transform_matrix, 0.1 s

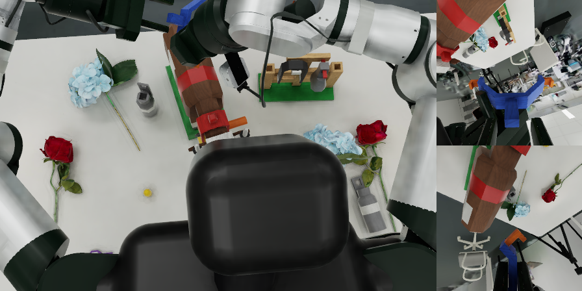R 421 51 446, 19 45 -87, -65 72 22, 8. L 455 89 497, -5 -85 -53, 90 -27 34, 35. Camera 60 26 1192, 22 -2 -98, -8 -100 0
right matrix: -0.731 -0.654 0.193 0.421 -0.529 0.722 0.447 0.051 -0.431 0.225 -0.874 0.446; gripper: 0.008
left matrix: 0.434 0.899 -0.054 0.455 0.458 -0.272 -0.846 0.089 -0.776 0.342 -0.530 0.497; gripper: 0.035

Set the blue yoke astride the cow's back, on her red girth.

right matrix: -0.732 -0.654 0.193 0.421 -0.528 0.722 0.447 0.051 -0.431 0.225 -0.874 0.446; gripper: 0.000
left matrix: 0.433 0.899 -0.058 0.453 0.458 -0.275 -0.846 0.075 -0.776 0.340 -0.531 0.486
